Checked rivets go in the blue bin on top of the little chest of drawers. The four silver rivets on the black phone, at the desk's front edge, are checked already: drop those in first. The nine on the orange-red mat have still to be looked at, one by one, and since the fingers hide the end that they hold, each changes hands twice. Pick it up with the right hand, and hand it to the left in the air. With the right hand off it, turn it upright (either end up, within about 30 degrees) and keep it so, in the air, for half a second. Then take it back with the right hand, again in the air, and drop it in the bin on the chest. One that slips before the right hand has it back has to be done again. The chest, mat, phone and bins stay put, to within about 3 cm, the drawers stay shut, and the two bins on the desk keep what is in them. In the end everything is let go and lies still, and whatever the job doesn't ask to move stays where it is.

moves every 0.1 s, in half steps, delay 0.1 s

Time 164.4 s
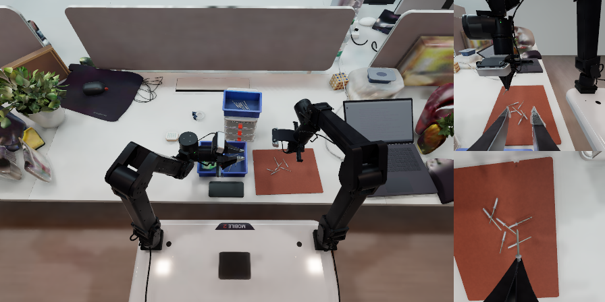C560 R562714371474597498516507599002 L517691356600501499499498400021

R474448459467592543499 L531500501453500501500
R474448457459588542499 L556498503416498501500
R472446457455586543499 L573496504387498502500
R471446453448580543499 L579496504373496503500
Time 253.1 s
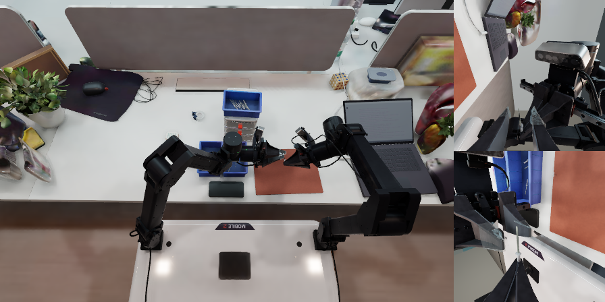C560 R552692348424565500565576498002 L554692357600501499501400502021

L502502501500500502479
L500502500500500502493
hold
R500500500500500500521
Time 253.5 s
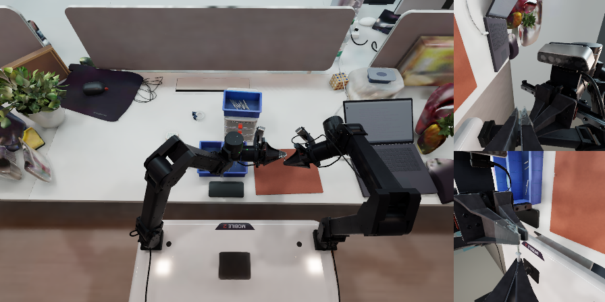C560 R552692348424565501565576498002 L554692357600502499502400502001

R502500500500500500521
R512498499513496505513
R520498499527492508500
R525500502557488514500 L500498500522500499500
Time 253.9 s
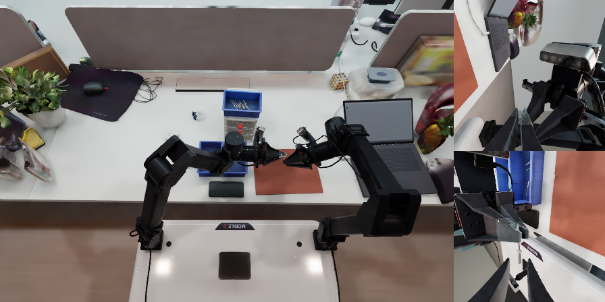C560 R553692348423564503564577502021 L554693357600503499503400502001

R524502505580484516500 L500498500545500498500
R519504512597484510500 L500498500582500497500
R514508517601488503500 L500498500608500497500
R507510521601492495500 L500498500620500497500
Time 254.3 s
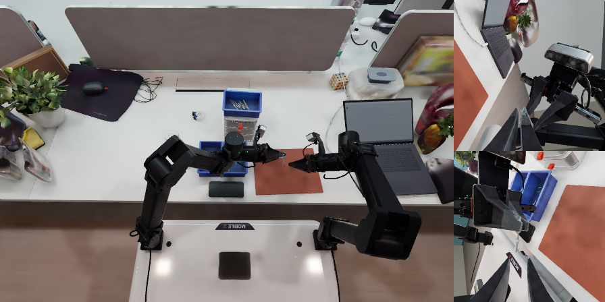C560 R557694348417550525556571543021 L554693357600503499502405468001

R501512522600498489500 L500496500625500498500
R497510523596504482500 L500496500627500497500
R497508523594508478500 L500496500625500498500
R500502525569510480500 L500498500602500499500
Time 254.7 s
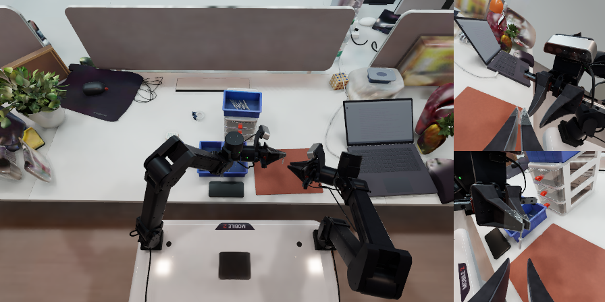C560 R557698349420533550559528576021 L554693357600503499500455411001

R501498522548510485500 L500498500580500498500
R504496516525508492500 L500500502545500498500
R505496511511506495500 L500500500518500500500
R504496509504504499500
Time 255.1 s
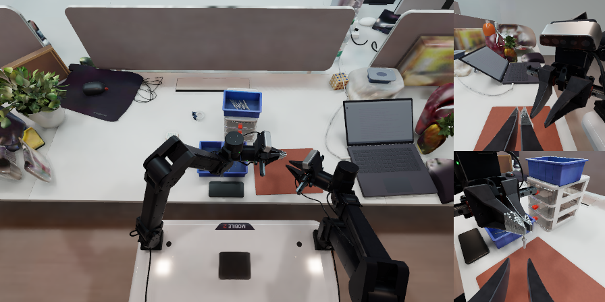C560 R557699352424525560563503578021 L554692357600502499499497400001

R504498507
R503496505
R503498505
R503500505
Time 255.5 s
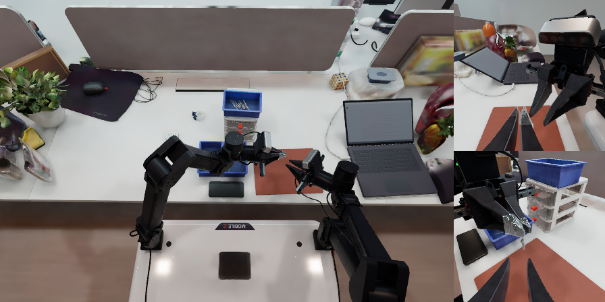C560 R557698352425524561563501577021 L554692357600502499499499400001

hold
hold
hold
hold
